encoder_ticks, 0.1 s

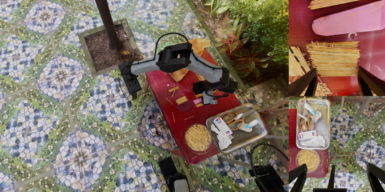R joints -12 78 98 -85 -5 -12, 276 -353 308, 44 0 -90, 1 -100 1, 98. L joints -37 133 106 -67 -8 63, 359 73 22, 2 15 -99, -98 17 0, 65. Camera -49 -45 876, 10 23 -97, 92 -39 0
1911,2935,3167,1083,1987,1914,98,1632,3562,3256,1286,1959,2768,65

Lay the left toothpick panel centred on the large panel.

1911,2935,3167,1083,1987,1914,98,1635,3562,3246,1294,1957,2773,61
